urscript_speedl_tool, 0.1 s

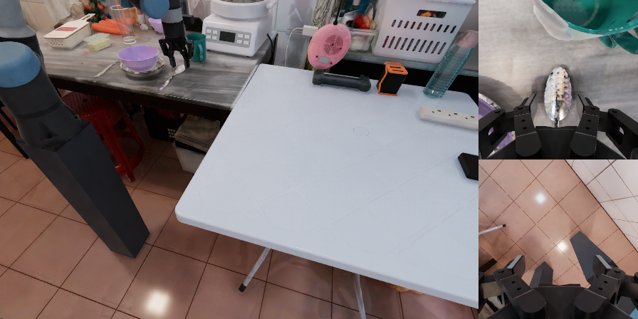R -371 138 -14, -1 100 0, -86 -1 -52, 85. L -227 411 928, 2 100 -1, 95 -2 -31, 50. Camera 439, 1 72 70, 100 -2 0

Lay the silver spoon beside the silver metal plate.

speedl(in_tool([0.000, 0.000, 0.000, 0.00, 0.00, 0.00]), a=5) # right
rq_move(0) # right
speedl(in_tool([0.001, 0.001, -0.011, 0.00, 0.00, 0.00]), a=5) # left
rq_move(104) # left
